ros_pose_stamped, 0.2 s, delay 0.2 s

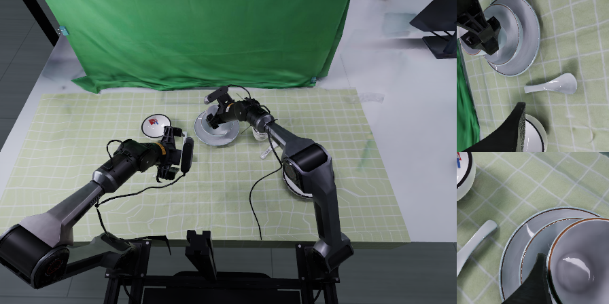R 482 37 96, 47 44 -77, 68 -73 -1, 71. L 280 147 170, 51 -26 -82, -82 15 -55, 98. Camera -108 4 880, 48 -1 -87, 1 -100 3
right_pose: {position: {x: 0.4820, y: 0.0368, z: 0.0956}, orientation: {x: -0.874, y: -0.344, z: -0.317, w: 0.129}}
right_gripper: {position: 0.0710}
left_pose: {position: {x: 0.2800, y: 0.1469, z: 0.1704}, orientation: {x: -0.594, y: 0.747, z: -0.272, w: 0.124}}
left_gripper: {position: 0.0982}

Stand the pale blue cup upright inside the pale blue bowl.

right_pose: {position: {x: 0.4816, y: 0.0348, z: 0.0787}, orientation: {x: -0.875, y: -0.344, z: -0.317, w: 0.128}}
right_gripper: {position: 0.0299}
left_gripper: {position: 0.0988}
